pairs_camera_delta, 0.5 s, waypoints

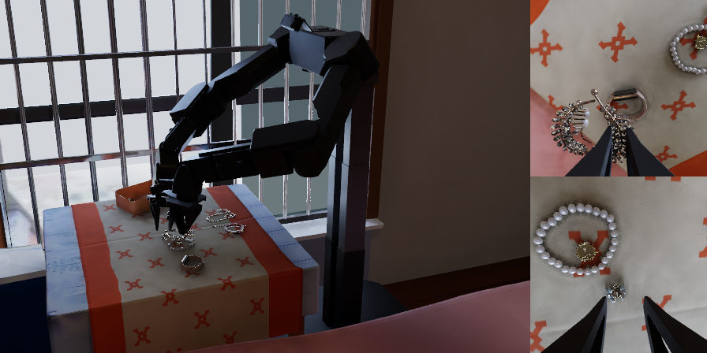R -300 148 1797, -9 99 6, -93 -6 -37, 34. L -215 140 1609, -15 93 33, 36 -26 90, 12. Base. Camera 795, 0 -94 -34

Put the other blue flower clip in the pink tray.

R: position x=+1 y=+15 z=+5 rotation rx=-0.2 ry=-0.1 rz=-0.1 grip=+2 | L: rotation rx=+0.1 ry=-0.1 rz=+0.1 grip=-7 | base forward=+0 left=+0 turn_left=+0.0
